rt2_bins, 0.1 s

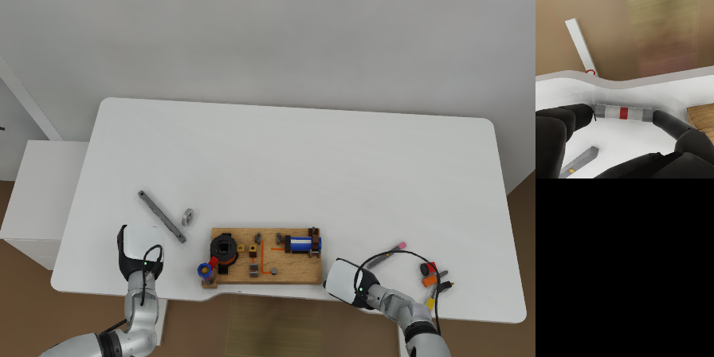R 284 -228 19, 23 -13 -96, 29 95 -6, 57, tips -9 73 196, -14 149 199, -17 98 120, -37 101 116, -58 103 121. L 335 250 168, 34 36 -87, 94 -17 29, 50, tips -6 71 202, -4 136 206, 5 92 124, 26 97 121, 46 101 126. Camera -3 -30 1193, 45 0 -89, 0 -100 0

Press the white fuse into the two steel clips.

0 128 128 131 128 128 128 228 128 128 128 128 128 128 128 128 128 128 128 128 128 128 128 128 128 128 128 128 128 122 128 128 128 128 128 128 128 128 128 128 128 128 128 128 128
